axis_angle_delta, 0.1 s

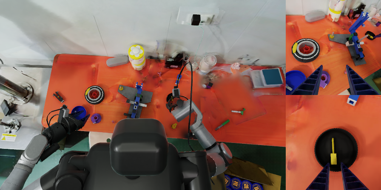R 373 -242 33, 44 4 -89, 9 -100 0, 24. L 276 278 207, 66 -56 -50, -48 -83 29, 49. Camera 41 -34 1244, 31 0 -95, -1 -100 0

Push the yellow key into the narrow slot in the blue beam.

right position: 0.3 0.2 -0.3; rotation: 0.37 -0.40 0.84 0.3; gripper: 2.4
left position: 0.0 0.0 0.0; rotation: 0.50 0.52 0.70 0.1; gripper: 5.0
